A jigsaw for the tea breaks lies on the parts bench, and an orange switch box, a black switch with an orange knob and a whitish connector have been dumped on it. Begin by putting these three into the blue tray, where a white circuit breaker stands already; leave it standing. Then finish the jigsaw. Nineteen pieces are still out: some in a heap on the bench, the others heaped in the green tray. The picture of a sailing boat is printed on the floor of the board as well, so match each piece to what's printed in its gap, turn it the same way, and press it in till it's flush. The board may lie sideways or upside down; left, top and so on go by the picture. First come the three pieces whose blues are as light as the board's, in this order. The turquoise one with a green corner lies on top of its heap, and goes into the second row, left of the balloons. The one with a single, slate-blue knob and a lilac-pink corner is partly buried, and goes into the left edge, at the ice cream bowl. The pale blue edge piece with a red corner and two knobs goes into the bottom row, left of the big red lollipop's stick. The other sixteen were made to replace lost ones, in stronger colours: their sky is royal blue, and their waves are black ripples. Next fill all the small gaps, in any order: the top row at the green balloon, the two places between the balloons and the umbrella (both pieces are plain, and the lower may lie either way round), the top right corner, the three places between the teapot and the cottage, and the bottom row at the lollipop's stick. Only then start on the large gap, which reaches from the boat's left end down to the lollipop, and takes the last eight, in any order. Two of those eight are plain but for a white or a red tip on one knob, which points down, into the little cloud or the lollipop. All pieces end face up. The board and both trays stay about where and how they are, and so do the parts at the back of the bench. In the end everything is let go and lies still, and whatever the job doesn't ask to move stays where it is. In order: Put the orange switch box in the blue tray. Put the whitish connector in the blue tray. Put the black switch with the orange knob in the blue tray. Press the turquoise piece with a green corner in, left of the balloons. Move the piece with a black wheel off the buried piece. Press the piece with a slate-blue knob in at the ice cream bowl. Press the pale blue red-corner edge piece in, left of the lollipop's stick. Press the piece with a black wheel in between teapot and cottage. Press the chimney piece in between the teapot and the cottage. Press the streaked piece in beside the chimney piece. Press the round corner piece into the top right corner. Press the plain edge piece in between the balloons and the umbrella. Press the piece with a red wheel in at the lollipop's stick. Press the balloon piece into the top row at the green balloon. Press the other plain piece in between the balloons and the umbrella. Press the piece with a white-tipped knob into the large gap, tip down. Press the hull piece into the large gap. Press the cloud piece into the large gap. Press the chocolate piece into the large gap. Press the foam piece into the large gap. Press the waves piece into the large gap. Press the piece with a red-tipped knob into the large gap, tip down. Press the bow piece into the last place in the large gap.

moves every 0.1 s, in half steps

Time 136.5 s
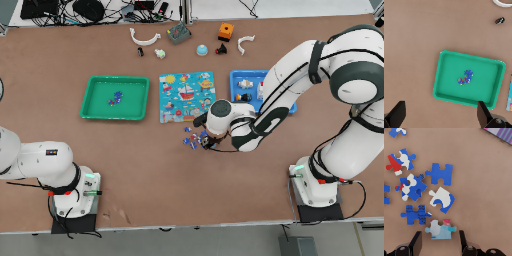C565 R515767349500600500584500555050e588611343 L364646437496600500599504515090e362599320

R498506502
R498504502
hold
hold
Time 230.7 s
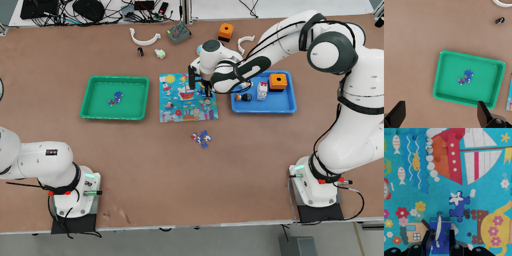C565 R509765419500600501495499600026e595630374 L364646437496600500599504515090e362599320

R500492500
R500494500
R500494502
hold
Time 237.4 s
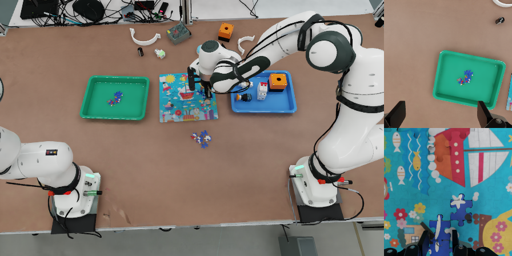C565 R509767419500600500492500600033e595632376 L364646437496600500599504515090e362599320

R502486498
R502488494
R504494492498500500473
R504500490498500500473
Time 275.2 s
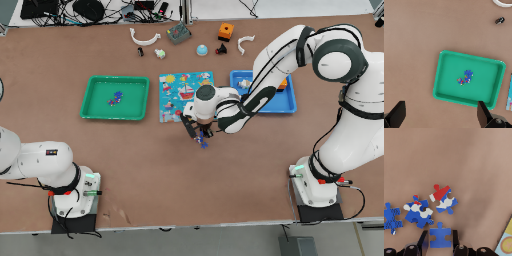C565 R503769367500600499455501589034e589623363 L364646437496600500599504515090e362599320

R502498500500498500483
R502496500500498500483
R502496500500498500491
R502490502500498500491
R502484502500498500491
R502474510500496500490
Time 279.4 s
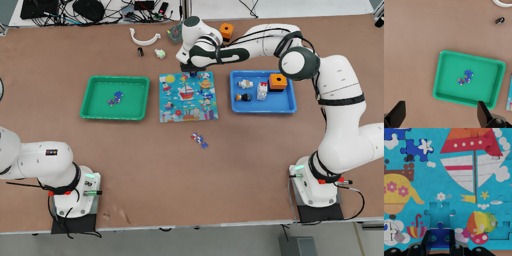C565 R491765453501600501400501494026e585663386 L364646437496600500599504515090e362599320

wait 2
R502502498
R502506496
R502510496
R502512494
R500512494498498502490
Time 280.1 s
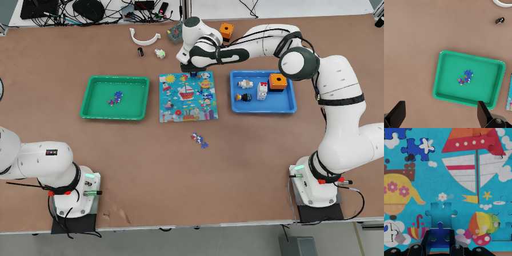C565 R491766453501600500400501494026e585664386 L364646437496600500599504515090e362599320

R500510496
R498508496
R498506498
R498504498
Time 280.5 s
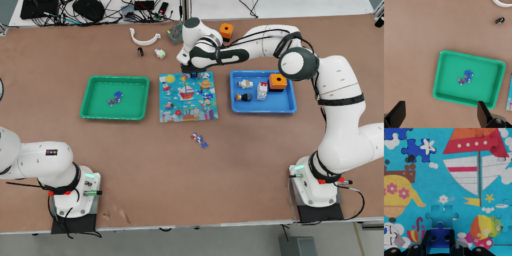C565 R491767452501600500400501493026e585664386 L364646437496600500599504515090e362599320

R498504500
R496502500
R496502500
R496502500
R496502500
R496502500
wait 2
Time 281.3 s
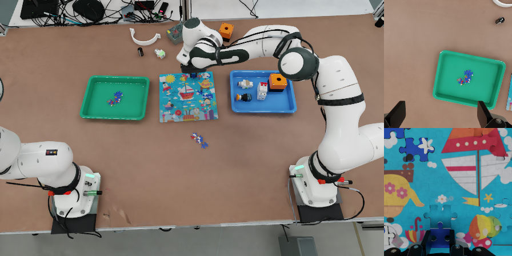C565 R491768452500600500400500493026e585665386 L364646437496600500599504515090e362599320

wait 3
R502498496
R502498496
R502498496
R500498496
R500498496
R502498496
R502498494
R502498494
R502498494
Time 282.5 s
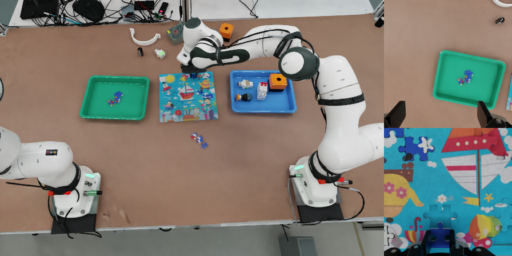C565 R491768452500600500400500493026e585664386 L364646437496600500599504515090e362599320

R502498496
hold
hold
hold
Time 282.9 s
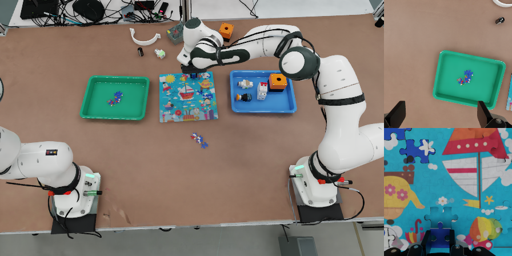C565 R491768452500600500400500493026e586664386 L364646437496600500599504515090e362599320

hold
hold
R500498502
R498498502
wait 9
R500500504
R500500504
R498500502
hold
hold
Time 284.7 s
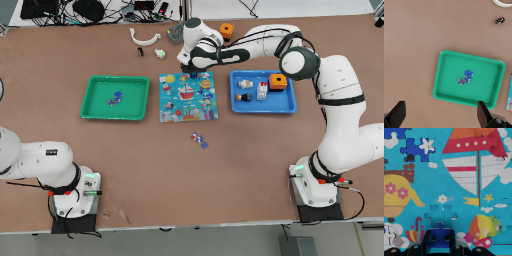C565 R491767452500600500400500493026e586664386 L364646437496600500599504515090e362599320

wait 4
R500504502
R500504502
R500504502
hold
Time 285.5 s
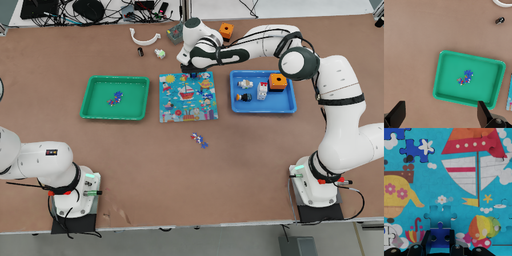C565 R491767452500600500400500493026e585664386 L364646437496600500599504515090e362599320

hold
hold
hold
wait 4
R502500500500500500514
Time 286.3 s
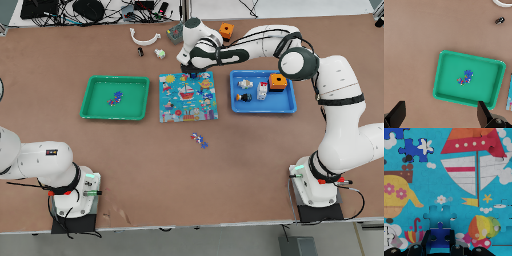C565 R491768452500600500400500493026e585664386 L364646437496600500599504515090e362599320

R502500500500500500507
R502500500500500500507
hold
hold
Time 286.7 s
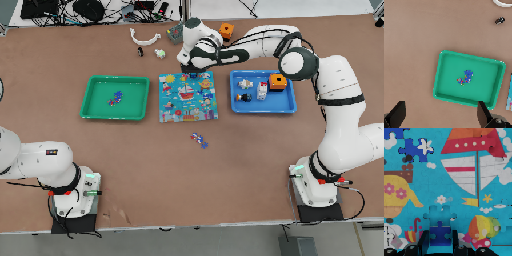C565 R491768452500600500400500493033e585664386 L364646437496600500599504515090e362599320

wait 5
R500496500
R500492500
R500488500
R500486500
R500484500
R500484498
R500488498500500500472
R500490496500500500472
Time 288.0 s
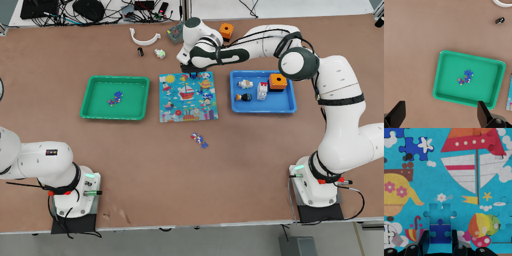C565 R491767453500600500400500494024e585664386 L364646437496600500599504515090e362599320

R500492496500500500473
R500494496500500500490
R500498496
R500500496
R500504496
R500506496
R500508496
R500508496
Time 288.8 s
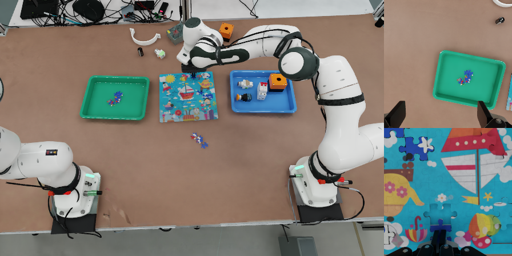C565 R491767453500600500400500494006e585664386 L364646437496600500599504515090e362599320

R500506496
R500506496
R498504498
R498504498
R498504498
R498502498
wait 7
R500496498 L500498500
R500490500 L500494500
R502488500 L500490500
R504486500 L500484500
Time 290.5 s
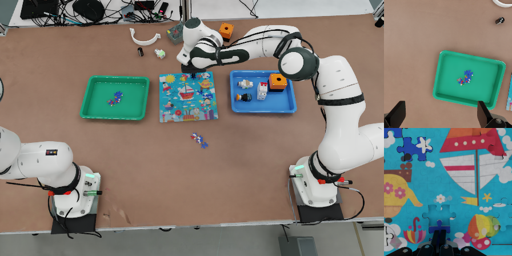C565 R491768452500600500400500494006e585664386 L364646437496600500599504515090e362599320

R510480496500502498494 L500478500
R516476495500504498514 L500476498
R530470489500510498500 L500478498
R545462488500514498500 L500480500
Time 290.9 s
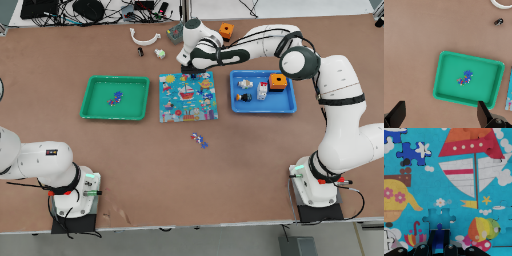C565 R491768451500600500400500497017e587662386 L364643437496600501599504515090e362599320

R567454483500520498491 L500490500
R583448476500524500486 L500498502
R602442464500532500487 L500516502
R616436451498536500500 L500528502
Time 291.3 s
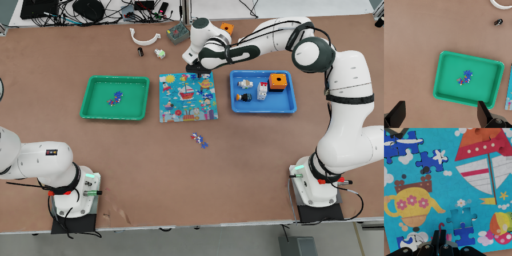C565 R501764449499600501401499511005e595653387 L364642437496600501599504515090e362599320

R635432440498542498530 L502554500
R647428432498546498530 L502574500
R661426427498552498530 L508602492
R670424423500556498516 L513622479500502500500
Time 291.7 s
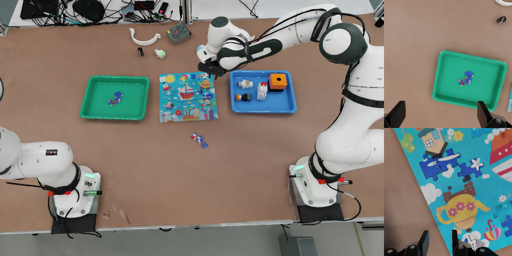C565 R520758441499600499407499536034e610636383 L364653438496600500599504514090e362599320

R678422420500558496500 L524644457500506498460
R682422420502560496500 L535658437502508498460
R684422420502562496500 L548674416502510496460
R684424422504562494500 L554686402502510496465
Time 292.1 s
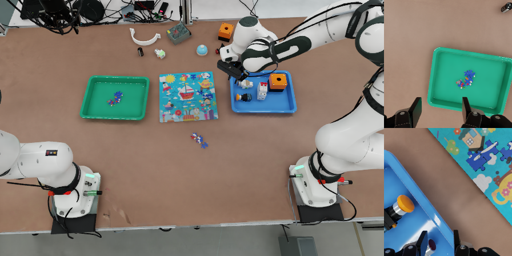C565 R545750430497600497423500564036e623618368 L368677433496600498599504511052e363598315

R679428426506560492500 L559694390502512494481
R677432430506560490500 L561700387504512494487
R661440439509552488500 L559696390504512494500
R624454461511534486500 L542632418504508494500
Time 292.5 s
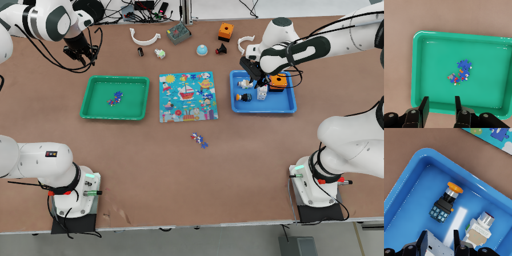C565 R569743418493600494448502586036e623603344 L377708420497600498600503504036e364597309

R621458469513530483500 L539626424502508494500
R609458473513530485500 L537620434504506494500
R607452471513530489500 L541636434504506494500
R597450474510526490500 L539638442502506494500
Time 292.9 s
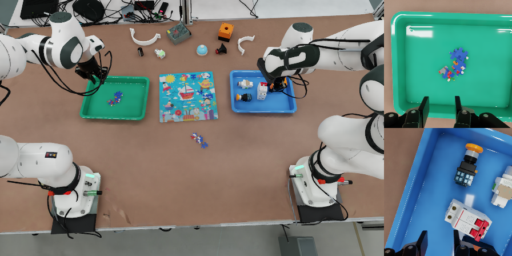C565 R588741412498600497469502595036e607600324 L382727410498600500600502499036e365598310

R579450473506522494500 L534634453500504494500
R553456478504516498500 L527612473
R535462482504510500500 L521596487
R515466487502504502500 L516572497
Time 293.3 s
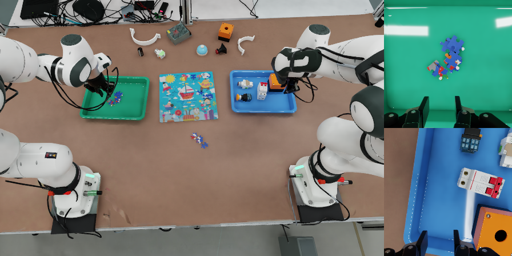C565 R600738409501600499482501598036e601601313 L384742405500600500600500497036e366598317

R500470490502500502500 L510556500
R488472495502494502500 L506538502
R480472499502492504500 L504524502
R474474501502490504500 L502514502
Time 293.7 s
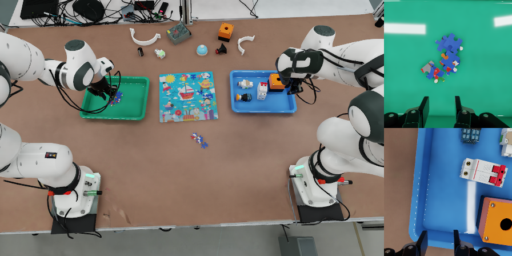C565 R604737407502600500487501599036e600601310 L386749404502600499600498498036e366600324

R472474503500488504500 L500508504
R472474505500488504500 L500506504
R472474505500488504500 L500506504
R474476507502490502500 L500506504
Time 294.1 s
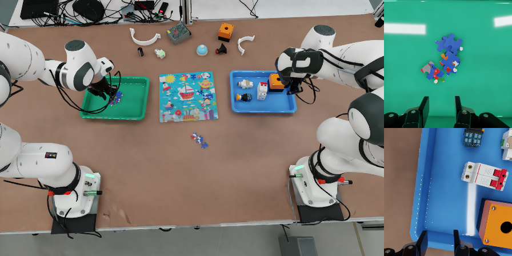C565 R603736407501600499485501599036e599602309 L386749405501600499600499498036e366600324

R480480507502492502500 L500506502
R490488506 L500506502
R498496504 L500504500
hold
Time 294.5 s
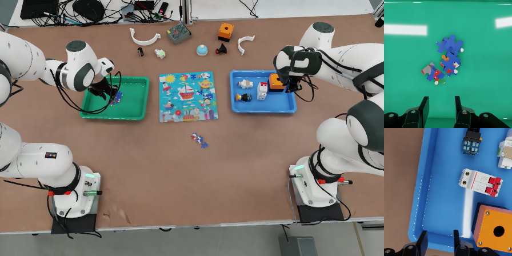C565 R601733407501600501482499598036e598602306 L386750405501600500600499498036e366600325

R502504500
R500506500
R500506500
R500506500
R500506500
R500506500
R500506500
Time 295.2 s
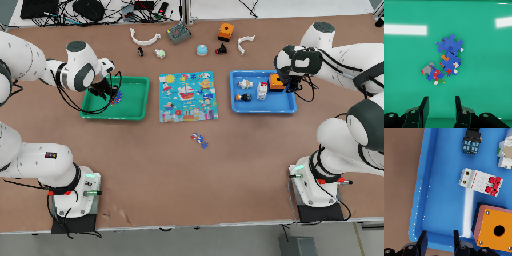C565 R601734407500600500482500598036e598602307 L386750405500600500600500498036e366600325

R500506500
R500504502
hold
R500500504
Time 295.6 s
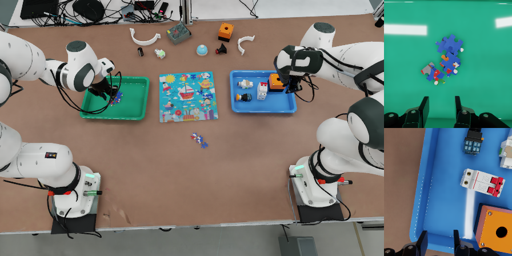C565 R601734407500600499482501598036e599602307 L386750405500600500600500498036e366600325

R500498506
R500498506
R500498506
R500498504
hold
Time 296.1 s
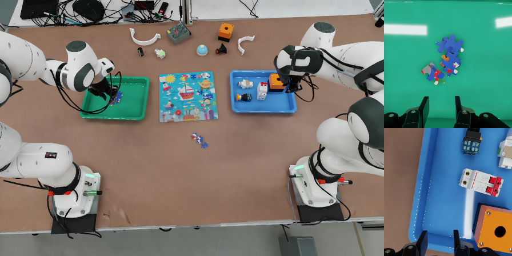C565 R601734407500600500482500598036e599602308 L386750405500600500600500498036e366600325

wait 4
L500500502500496500500
L496504504500488500500
L494510508500478500500
L489522514500464500500
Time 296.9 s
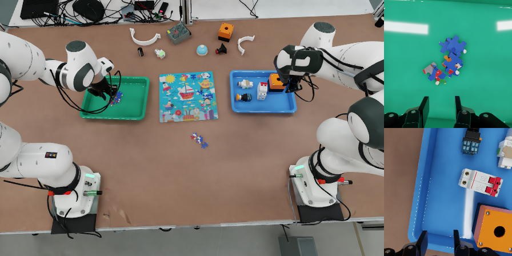C565 R601734408500600500482500598036e599602308 L385750405500600500600500503036e365600325

L485534519500454500500
L483548523498444500500
L481560527498438500500
L483566531496438498500
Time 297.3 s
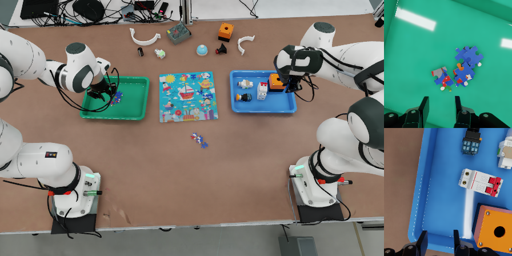C565 R601734408500600500482500598036e599602308 L383753407499600501596500530036e365601329

L485568533496440498500
L489564532496450498500
L491560530498458500500
L497548522498472500500
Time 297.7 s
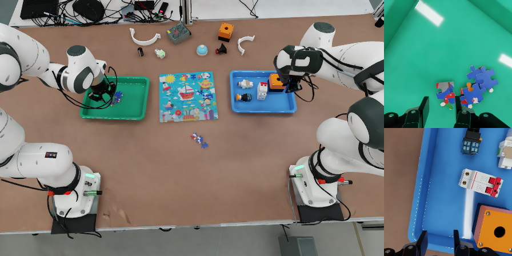C565 R601734408500600500482500598036e599602308 L379761410500600501582500557036e364605338

L499540518498482500500
L501528514498492500500
L501520512
L502514510
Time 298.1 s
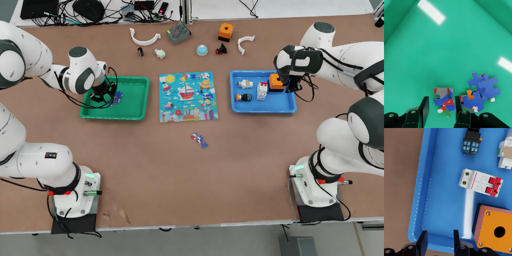C565 R601734408500600500482500598036e599602308 L379764411501600500579499561036e364606342

L502512508
L502512508
L502512506
L502512504
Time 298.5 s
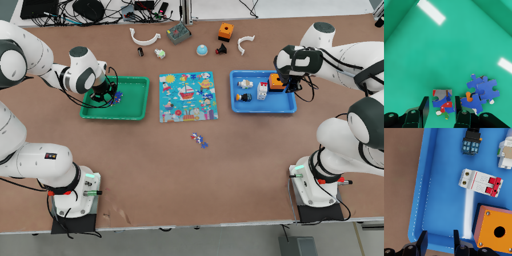C565 R601734408500600500482500598036e599602308 L380765411500600500579500561036e364607343

L500508504
L500504502
hold
hold
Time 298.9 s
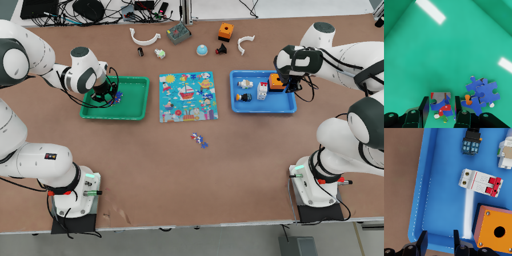C565 R601734408500600500482500598036e599602308 L380766412500600500579500561036e364608345

L498496498
L498496498
L498496498
L498496498
L498496498
L498496498
L498496498
L498496498
L498498498
L498500498
L496502500
L498504500
L498506500
L498508498
L500510498
L500512496
L500514496
L500514494
L500516494
L500516494
L502516494
L502516494
L502516494
L502514494
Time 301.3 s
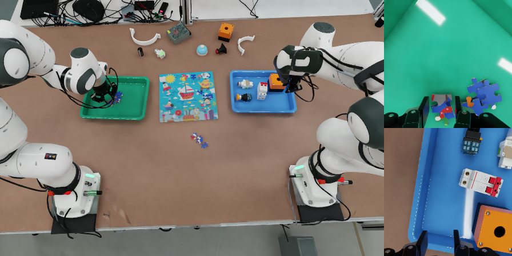C565 R601734408500600500482500598036e599602308 L379767412500600500579500561036e364608345

L502510496
L502504500
hold
hold
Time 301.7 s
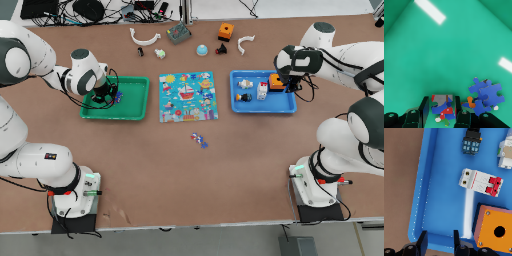C565 R601734408500600500482500598036e599602308 L379768412500600500579500561036e364609346

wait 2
L500500502
L500498502500500500481
L500498502500500500481
L500496500500500500482
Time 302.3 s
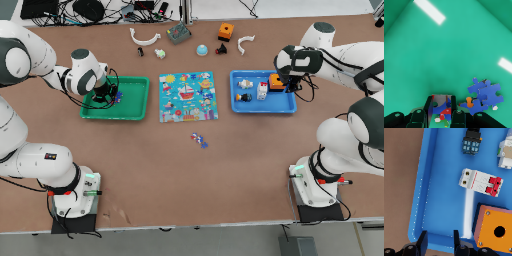C565 R601734408500600500482500598036e599602308 L379768412500600500579500561026e364609346

L500494500500500500491
L500490500500500500491
L500486500500500500491
L504480498500504500490
L508472498500508500490
L516464495500520500490
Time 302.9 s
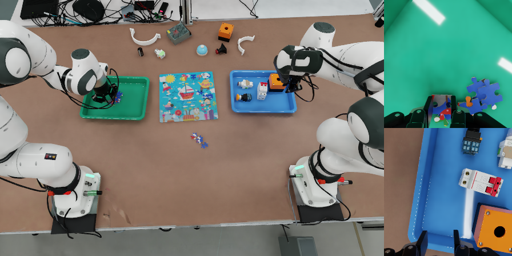C565 R601734408500600500482500598036e599602308 L380768412500600500579500561026e364609346

L524458493500528500490
L533452487498542502490
L539448484498552502490
L549446480498566502490
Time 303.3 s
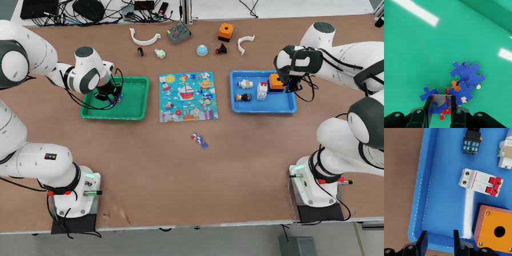C565 R601734408500600500482500598036e599602308 L386764411501600500590499544026e366607343

L557446478500576502490
L567446475500590502490
L573446471500600502490
L581446468500612502490
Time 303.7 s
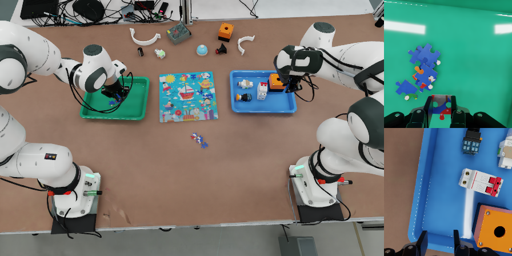C565 R601734408500600500482500598036e599602308 L398759409501600500600499500026e368605338

L587446468500620502490
L598448466500628502490
L604450466500634502490
L612458467500642502490
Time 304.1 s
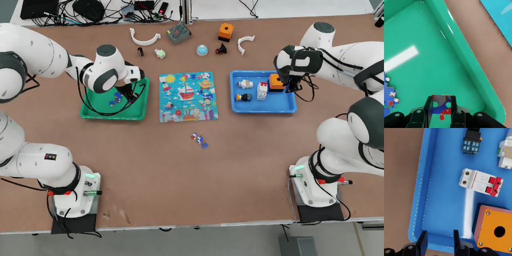C565 R601734408500600500482500598036e599602308 L414754404501600500579499438026e371603334

L615464469500646502490
L617476469500648502490
L619486473500648504490
L621504473498646504490
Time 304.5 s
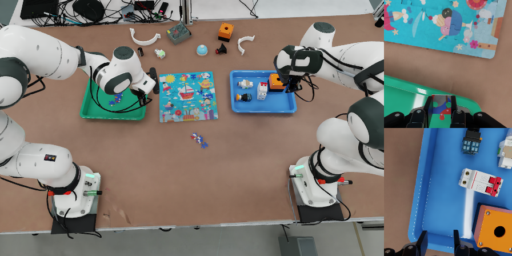C565 R601734408500600500482500598036e599602308 L432750399500600502514502401026e374604334

L625518475496644502490
L623534477494638502490
L621542479492634500490
L615546483492624500490
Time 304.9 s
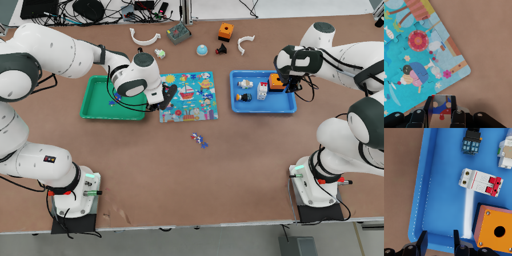C565 R601734408500600500482500598036e599602308 L449753394500600503445502416026e378608342

L611548485492618500490
L601544486494606502490
L593540488494596502490
L581534490496582500490
